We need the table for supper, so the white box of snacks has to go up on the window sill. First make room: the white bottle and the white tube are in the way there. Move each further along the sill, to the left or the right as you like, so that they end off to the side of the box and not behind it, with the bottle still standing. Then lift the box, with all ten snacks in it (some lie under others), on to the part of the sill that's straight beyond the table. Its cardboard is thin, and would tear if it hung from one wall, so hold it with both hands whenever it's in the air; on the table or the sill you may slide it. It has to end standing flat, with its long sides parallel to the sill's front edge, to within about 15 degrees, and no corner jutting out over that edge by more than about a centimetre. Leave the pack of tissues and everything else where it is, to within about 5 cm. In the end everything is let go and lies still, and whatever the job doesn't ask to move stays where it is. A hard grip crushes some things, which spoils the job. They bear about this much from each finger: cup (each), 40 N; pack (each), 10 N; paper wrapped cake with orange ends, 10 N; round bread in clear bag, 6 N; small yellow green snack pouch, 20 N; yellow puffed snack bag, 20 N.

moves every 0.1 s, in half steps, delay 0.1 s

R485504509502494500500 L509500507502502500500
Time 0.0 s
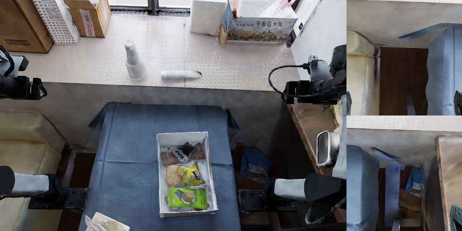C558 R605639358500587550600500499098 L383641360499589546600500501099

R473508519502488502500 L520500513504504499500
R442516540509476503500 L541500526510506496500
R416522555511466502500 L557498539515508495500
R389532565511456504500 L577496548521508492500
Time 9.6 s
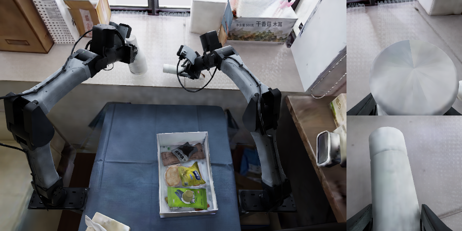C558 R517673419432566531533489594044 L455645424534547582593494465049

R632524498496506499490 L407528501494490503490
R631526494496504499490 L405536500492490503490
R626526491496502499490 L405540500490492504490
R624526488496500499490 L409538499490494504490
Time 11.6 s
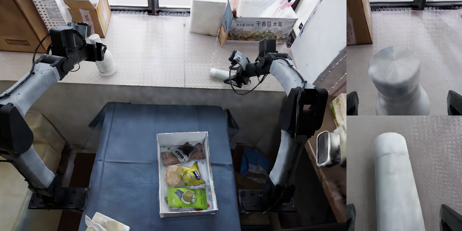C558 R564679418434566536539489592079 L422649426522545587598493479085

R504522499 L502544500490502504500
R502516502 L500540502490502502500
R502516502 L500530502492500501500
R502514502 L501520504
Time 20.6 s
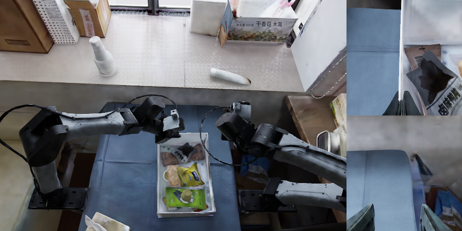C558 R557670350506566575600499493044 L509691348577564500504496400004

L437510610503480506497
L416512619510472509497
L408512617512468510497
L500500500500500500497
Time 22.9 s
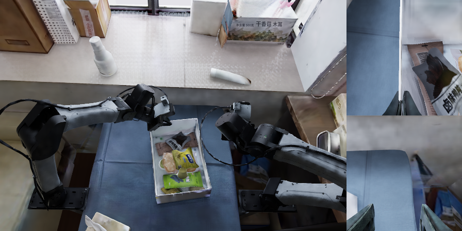C558 R557670350506566575600499493044 L499691362575565507514494401004

L500500500500500500497
L517500483
L516500485
L516500485
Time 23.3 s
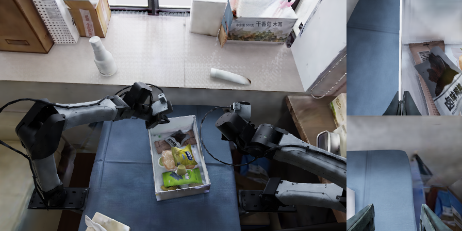C558 R557670350506566575600499493044 L498692363575566509515496401004

L515494483504504501497
L516488485508504501497
L516484485512504502497
L514478486514502502497
L512478488511502502497
L512480486510502500497
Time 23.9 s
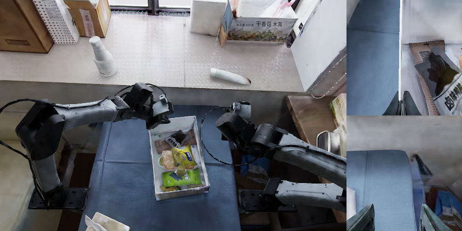C558 R557670350506566575600499493044 L499692363574567510515499401004

L512478488510502500497
L512480486508502501497
L512480486508502501497
L512478488508502501497
L512478488508502501497
L512478488508502499497
L512478486508502499497
L512480486508502501497
L512480488508502501497
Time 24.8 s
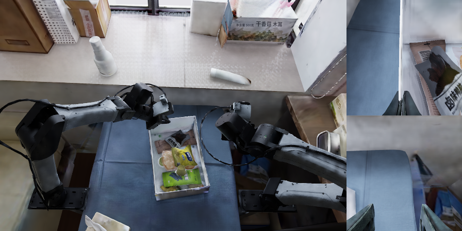C558 R557670350506566575600499493044 L499692363574567511515500401004

L510480488508502499497
L510480488506504499497
L510480488506504499497
L511480490506504497497
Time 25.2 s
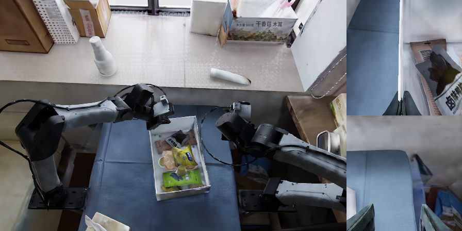C558 R557670350506566575600499493044 L499692363573567512515501401004

L511480490506504497497
L509480490506504497497
L509480490503504495497
L509480492503504495497
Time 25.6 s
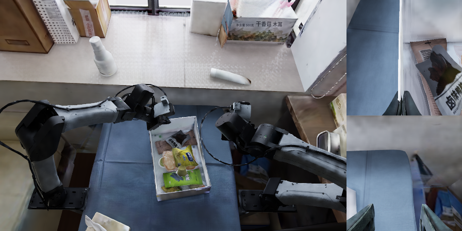C558 R557670350506566575600499493044 L499692362572568512516501401004

L507480493503504495497
L505480495503504495497
L504482497503504495497
L504484499503504495497
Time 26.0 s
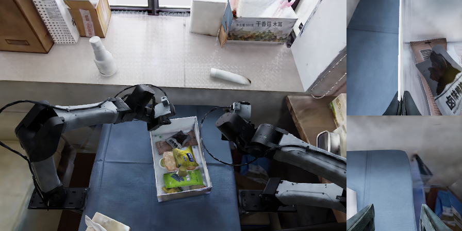C558 R557670350506566575600499493044 L500691362572568513516502401004

L504486499
L504486499
L496486503502502498497
L489488506502500498497
L478490514502494498497
L467492520501492496497
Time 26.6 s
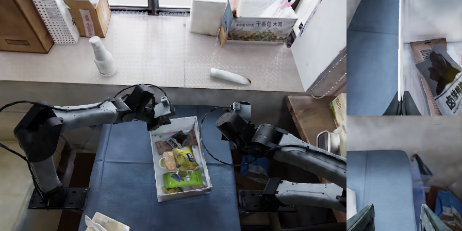C558 R557670350506566575600499493044 L499690361572568514516503401004

L456494530501488496497
L449494535500484498497
L445492537502484498497
L440490542502480498497
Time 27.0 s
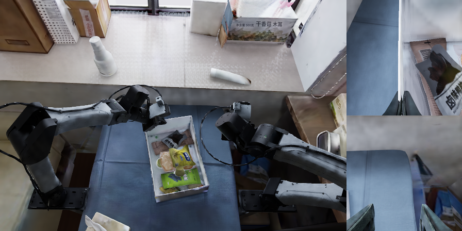C558 R557670350506566575600499493044 L492691362571568517521502402004

L435490545503476495497
L433488546503474495497
L430486544504472497497
L428486542504470497497
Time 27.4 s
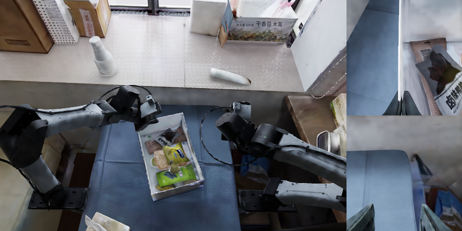C558 R557670350506566575600499493044 L484691364570568522528501404004

L425486539504468497497
L423488535504466497497
L424488531504464497497
L424488529504464497497
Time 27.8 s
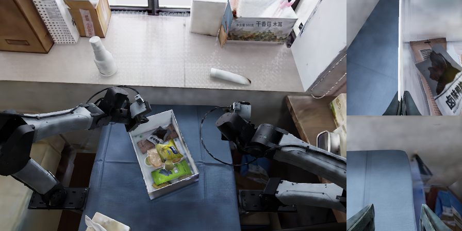C558 R557670350506566575600499493044 L473691364567568530539501408004

L421488523506462497497
L418488518506460497497
L416490508506458497497
L417490502504456499497
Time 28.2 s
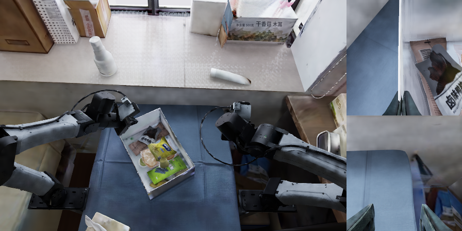C558 R557670350506566575600499493044 L461691362562568540553502415004

L419494491504454499497
L422498485502452500497
R491502493 L425502476500450500497
R482504487 L432506467498450498497
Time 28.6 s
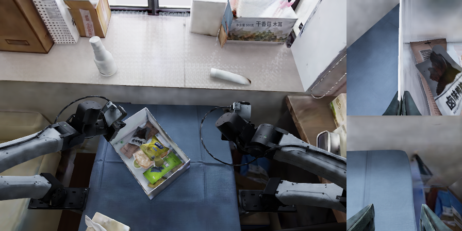C558 R557670350505566575600499494044 L450689356553566553568505427004

R465506473 L440508459498452498497
R456508467 L444510455496450499497
R447506460504506501500 L450508454496448499497
R442504459507508503500 L452506455498448498497
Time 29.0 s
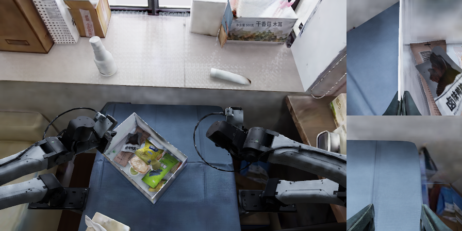C558 R547673342503568573600496499044 L443689343543566562580504440004

R462500476507510505500 L460508478498456500497
R462500478507512507500 L464506478500454500497
R457500471507510505500 L466506465500450500497
R462502476507508505500 L468502479502456500497
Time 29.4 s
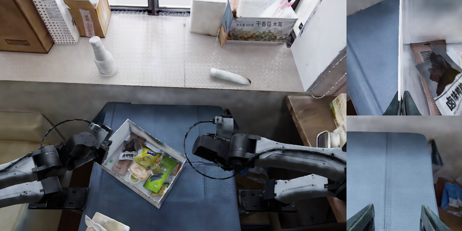C558 R540674336503568573600497498044 L441690335536567565586503450004

R457504475507510505500 L474496478504454499497
R452502469507508503500 L477492469506450501497
R460502476507506503500 L481486485510456498497
R459506474507508503500 L487490482512454498497
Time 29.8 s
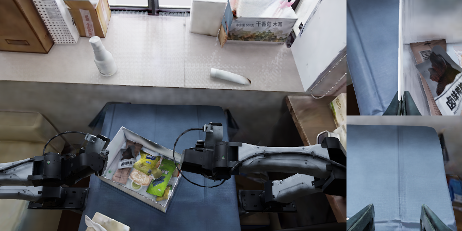C558 R531675330503568573600498498044 L440691326527569567592502461004

R452504467509506503500 L491490473512452498497
R457504475509506503500 L491488485512456498497
R459506474507506503500 L496494488513456494497
R460504476507506503500 L500494488511460494497
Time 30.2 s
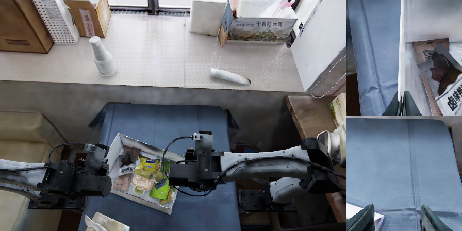C558 R525676324504567574600498496044 L440691319517570570596504473004

R457506475507504503500 L505490491513462492496
R466508479506504501500 L506492497512466490496
R471506485506504499500 L502494502513470492496
R473504486506502499500 L501494506511474494496
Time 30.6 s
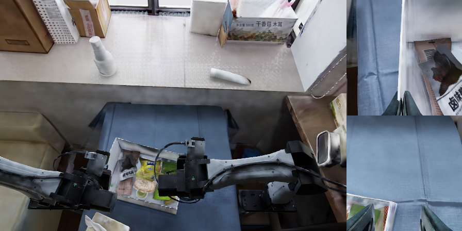C558 R517677319503567574600500496044 L441691313509569572598504483005

R478504489506502499500 L501494508511476494496
R485504492506502499500 L502494510511476494496
R491504495506502497500 L502492512509480494496
R491504497506502497500 L502492512509480494496
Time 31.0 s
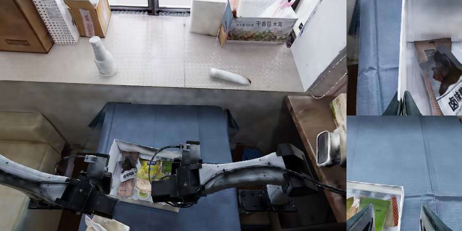C558 R514678317503567574600500495044 L441692312507569572599504487004

R489504496506500497500 L504492510509480494496
R487506494506500497500 L505494507509480494496
R489506494505500495500 L505494507509482494496
R494506499505500495500 L506494509509484494496
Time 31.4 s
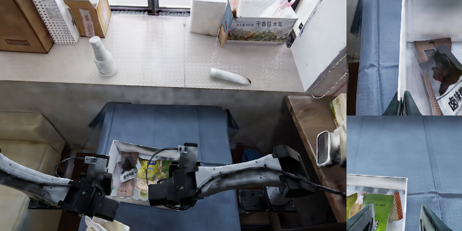C558 R512678315503567574600501495044 L441692311505569573599504490004

R496504503505500495500 L506494511509484494496
R499502504505500495500 L506494513509486494496
R501502504505500495500 L504494513509486494496
R501504504505500495500 L504494513510486496496
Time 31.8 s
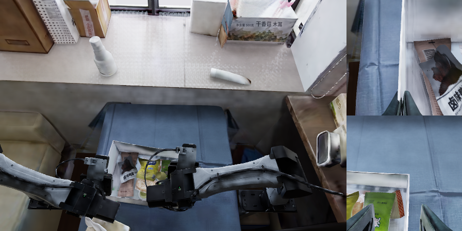C558 R512678315503567574600501495044 L441692311504568573599504491004

R501504504505500495500 L504494513509486494496
R501504504 L504494513509488494496
L502494514507492495496
L502494514507492495496
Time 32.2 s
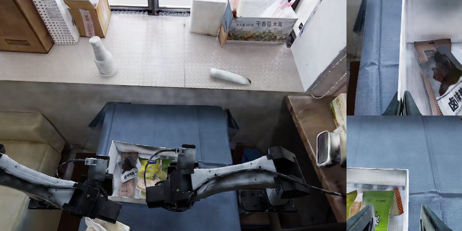C558 R512679316504566575600499495044 L442692311502567574600503495004

L502494512506496497496
L502494510506498497496
L501494508
L503496504
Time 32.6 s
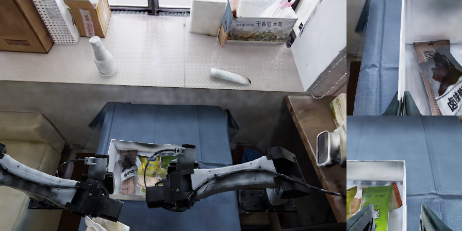C558 R512678316504565576600499495044 L441691312501566575600502497004

L502496502
L502496502
L502496502
L502496502
L502496502
L502496502
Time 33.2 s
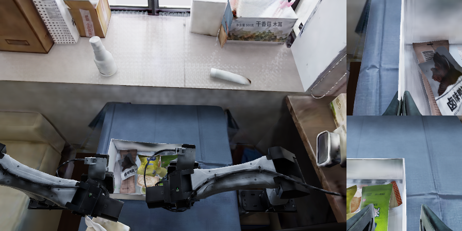C558 R512678316504565576600499495044 L441691312501566575600502497004

hold
hold
hold
hold
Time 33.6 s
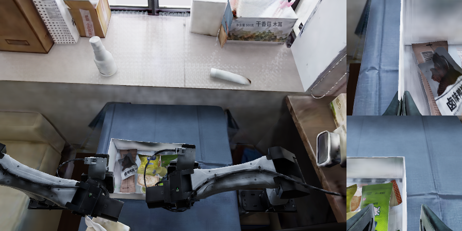C558 R512678316504565576600499495044 L442691313501565576600502497004

R503512495 L504500497
R505522491 L505500495
R507542483500500500494 L507500493
R512560478500498498494 L509500490
R515564479500500498495 L510500488498502500497
R517560483 L512500488
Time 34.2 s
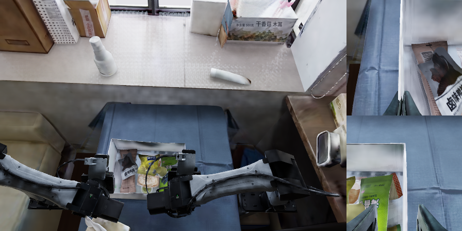C558 R512685312503565576600499497037 L442691312501565576600502497004

R513548492 L512498490
R512538496 L511498490
R510526498498500498494 L509498490
R510520498498500498494 L509500490
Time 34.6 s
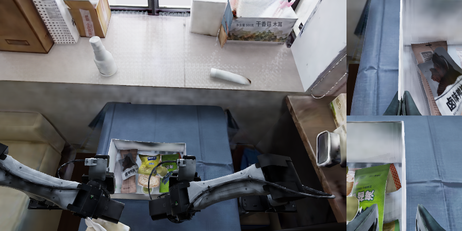C558 R513691311503564576600500497032 L442691312501564576600501497004

R510514498497500496485 L509500490
R508512499497500496488 L507500491
R508512499497500496494 L505500493
R508512499 L503502493
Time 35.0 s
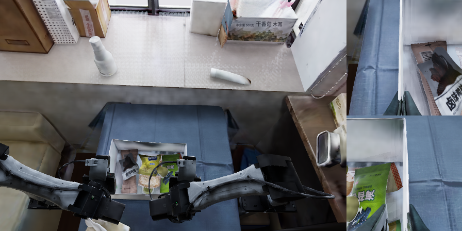C558 R513691311503564576600500497019 L443691312501564576600501497004

R508510499 L501502494
R506508499 L501502496
R506508499498500498481 L501502496
R506508499498500498481 L501502496
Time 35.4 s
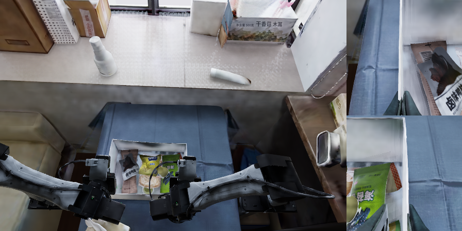C558 R515691311504564577600496498004 L443691311501565576600501497004

R495508497
R495508497
R496508499
R496508499
R496496499 L502490500
R496486499 L502478502500502498497
R498470511 L504464513
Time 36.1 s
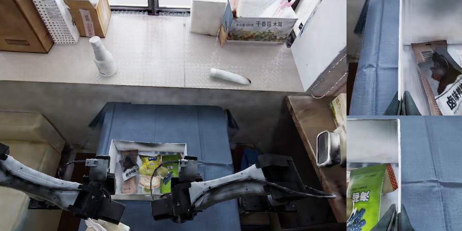C558 R514691311503564576600499497003 L443690311501565576600502497004

R498454525 L506454525
R497446531 L507452531
R496442537 L508454533503500491497
R495452529501496496498 L506466525505500491497
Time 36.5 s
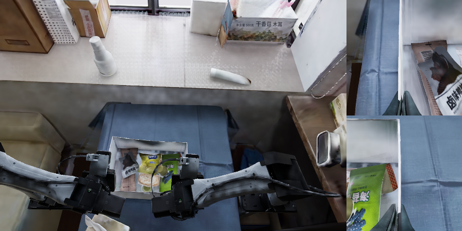C558 R515688313503566575600501495003 L443686314501567574600504495004

R494460523504496497498 L505474517505500493497
R495466519504496497498 L504480513507498493497
R495468517504496497498 L504480512507498493497
R495468517504496497498 L504480512507498493497
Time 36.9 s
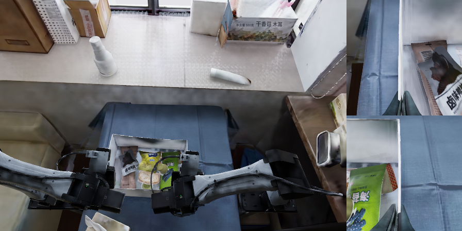C558 R515687313503567575600501495003 L443685315501568574600504495004

R495468517504496497498 L504482512507498493497
R494472515504496497498 L504484512505498493497
R494480511 L504486510505500495497
R493488507 L503490506
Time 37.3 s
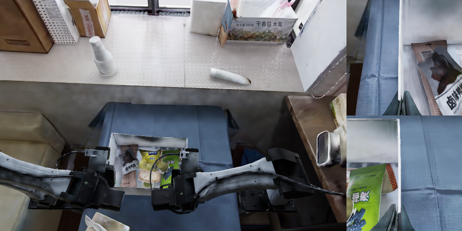C558 R515684315504566575600498496003 L443684316501567574600502496004

R494494501 L503494504
R496496499 L504494501
R496496499 L504496501
R496496499 L504496501
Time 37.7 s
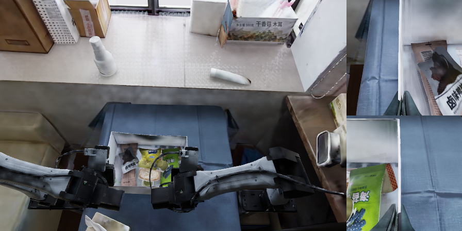C558 R515684316504565576600498496003 L443683316501566575600502496004

R496498499 L504496501
R496498499 L504498501
R496498499
R496498499
R496498499
R496498499
R496498499
R495498497
R496498499
R499492508 L504492512
R503486518 L506484523
R512472538 L512470547
R517462554 L514460562
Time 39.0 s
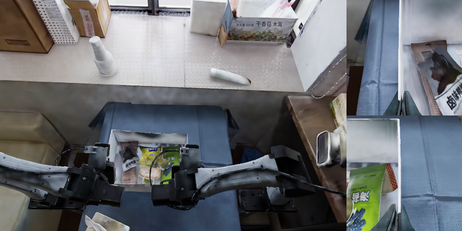C558 R516680321505565576600498496003 L444680321502566575600501496004

R524450571 L520448582
R530444580 L524442593
R533442586 L527438599500502502497
R531442586498496500498 L527440599
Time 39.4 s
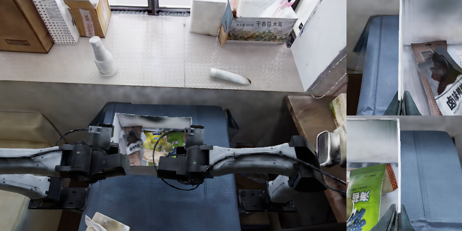C558 R520668337504563578600499495003 L449668337502563578600501496004

R532444584 L528444597494504503497
R534446584493496497498 L532452596492504501497
R533452586491496497498 L534458594490504502497
R531456586491496497498 L532464596490502500497
